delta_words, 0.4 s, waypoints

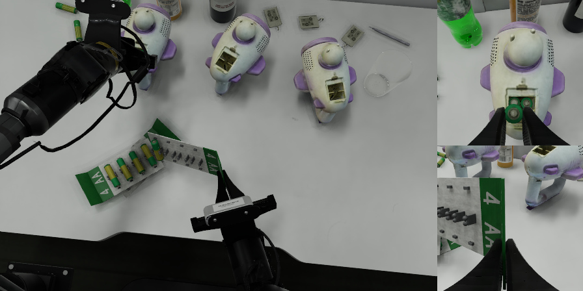R 8 735 132, -26 33 91, 96 0 28, 1. L -167 676 358, 7 80 59, 99 3 -16, 13. Camera 863, 0 97 25, 100 0 0

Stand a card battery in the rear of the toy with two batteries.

R right 0 tipaway 0 close 1 L left 1 down 18 near 1 tipnear 1 close 7
